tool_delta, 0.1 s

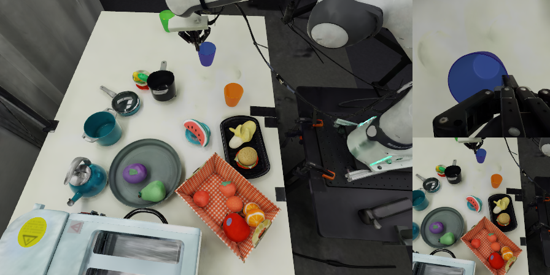R -35 615 730, 14 99 -1, -98 14 11, 3. Camera 746, 0 89 45, 100 0 0

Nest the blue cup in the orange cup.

R503487475504501500497
